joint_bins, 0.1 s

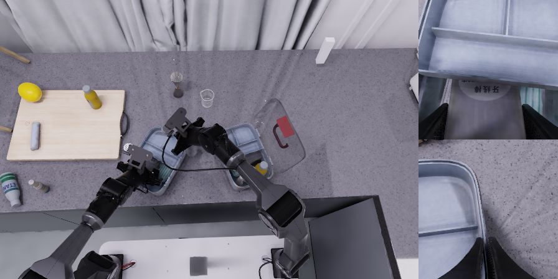R joints 38 111 -98 11 44 -20, 396 55 92, 36 49 -79, 79 -61 -1, 3. L joints -27 73 -47 3 31 -5, 298 151 68, 54 -24 -80, -41 -91 -1, 58. Camera -1 0 1013, 38 -5 -92, -4 -100 4

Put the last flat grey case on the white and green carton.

128 128 128 128 128 128 0 126 129 130 140 123 121 43
